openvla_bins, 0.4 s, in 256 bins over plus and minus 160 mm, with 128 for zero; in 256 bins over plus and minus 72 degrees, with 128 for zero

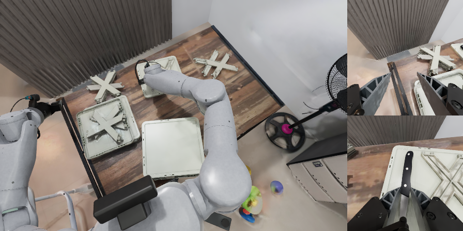R -139 -209 1053, -21 -14 97, 92 -36 15, 20. L -552 -54 840, -11 -39 91, 99 -15 6, 57. Camera 935, 0 -37 -93

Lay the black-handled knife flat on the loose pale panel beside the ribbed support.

128 128 130 128 128 128 0 128 128 128 128 128 128 177
